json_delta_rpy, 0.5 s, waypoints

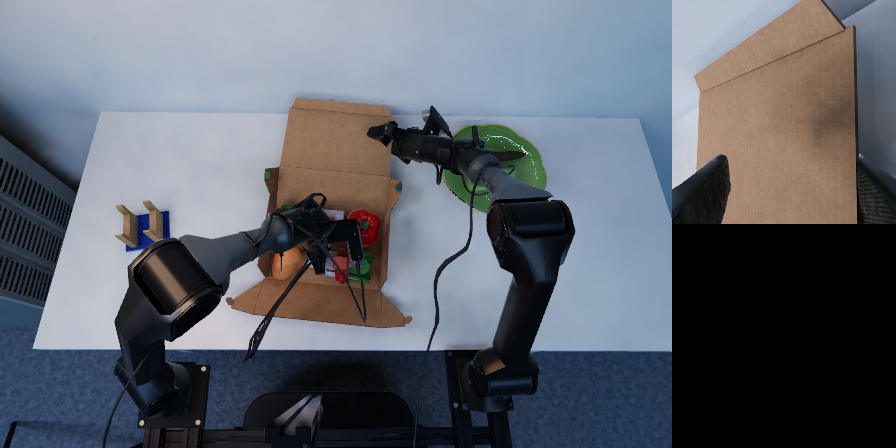R 517 -128 73, 52 66 -54, -3 -62 -79, 64. L 276 22 15, 12 -1 -99, 98 15 12, 0. Camera -2 -2 863, 36 -2 -93, -1 -100 2

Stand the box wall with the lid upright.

{"right": {"position": {"x": -32.0, "y": 13.8, "z": 63.5}, "rotation": {"roll": -1.2, "pitch": -13.6, "yaw": 10.0}}, "left": {"position": {"x": -15.4, "y": 13.4, "z": -21.8}, "rotation": {"roll": 3.3, "pitch": 3.5, "yaw": 0.8}}}
